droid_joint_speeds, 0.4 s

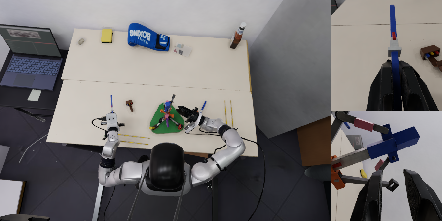R joints -91 -70 114 4 -6 -43 -53, 306 -43 214, 35 91 21, 17 -28 94, 24. L joints 6 41 23 -39 -53 53 24, 291 303 114, 89 25 -38, 20 -97 -15, 7. Camera -13 14 1079, 33 1 -94, 6 -100 1

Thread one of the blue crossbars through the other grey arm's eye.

[0.06, 0.01, 0.15, 0.01, 0.53, -0.51, 0.24, 0.71, 0.15, 0.36, -0.02, 0.18, 0.26, -0.45, -0.84, 1.00]
